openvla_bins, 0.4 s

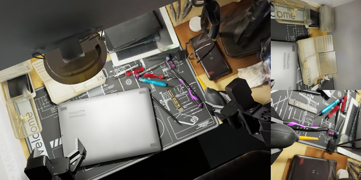R 247 33 795, -38 -28 88, 77 -63 12, 43. L -217 144 718, -19 -66 72, 97 -22 5, 107. Camera 841, 0 -21 -98

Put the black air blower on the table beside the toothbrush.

143 132 138 124 129 125 77 128 128 128 128 128 128 255
